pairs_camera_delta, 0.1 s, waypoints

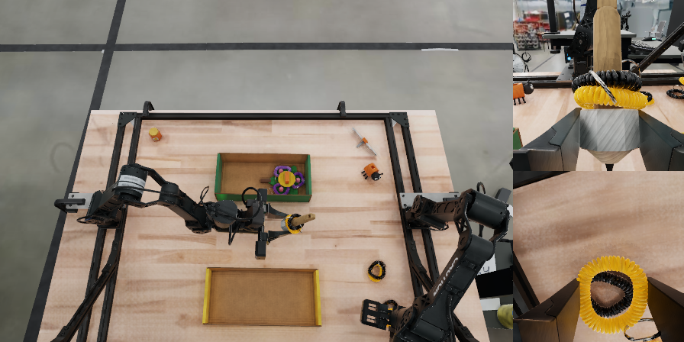R 361 393 919, 10 38 92, -97 -19 18, 44. L 88 147 949, 100 4 1, -3 91 -41, 36. Camera 1047, -1 -41 -91

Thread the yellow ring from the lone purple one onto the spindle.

R: position x=-6 y=-2 z=-3 rotation rx=+0.0 ry=-0.1 rz=+0.1 grip=-44 | L: position x=+0 y=+0 z=+1 rotation rx=-0.3 ry=+0.4 rz=-0.2 grip=-36
